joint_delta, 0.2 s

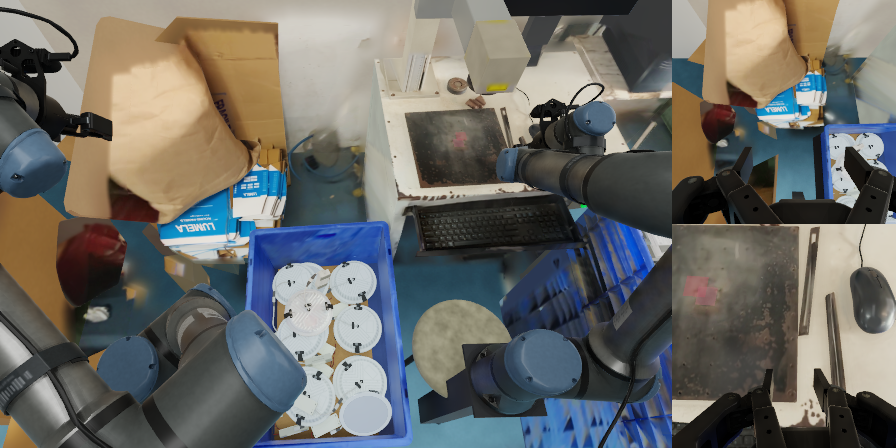R joints -95 -109 -119 -19 94 -9, 588 -547 83, 41 4 -91, 8 -100 0, 42. L joints -45 -55 -110 -84 71 40, 376 456 428, 47 2 -88, 2 -100 -1, 87. Camera -143 6 1007, 49 -1 -87, -2 -100 0

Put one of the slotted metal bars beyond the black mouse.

R432411564525528427499
